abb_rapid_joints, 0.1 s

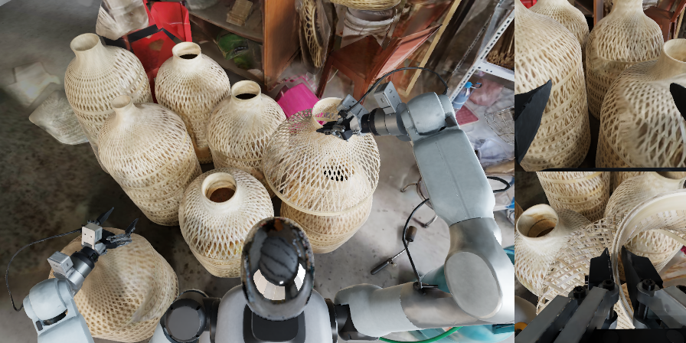R joints -57 -66 35 89 121 -26 -63, 476 -141 923, 41 65 -65, 84 -55 -2, 11. L joints 121 -55 -122 -120 -67 35 55, 296 461 725, 90 -34 -26, -35 -94 0, 92. Camera -103 31 1614, 53 1 -85, 1 -100 -1
T_ROB_R: MoveAbsJ [-57.4,-65.8,34.5,88.7,120.8,-25.7,-63.4], vmax, fine, tool0;
T_ROB_R: g_MoveTo 11.2;
T_ROB_L: MoveAbsJ [121.4,-55.2,-122.3,-120.1,-67.1,34.9,54.6], vmax, fine, tool0;
T_ROB_L: g_MoveTo 92.2;

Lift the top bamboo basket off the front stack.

T_ROB_R: MoveAbsJ [-56.3,-67.9,38.8,91.8,123.4,-24.6,-62.4], vmax, fine, tool0;
T_ROB_R: g_MoveTo 0.0;
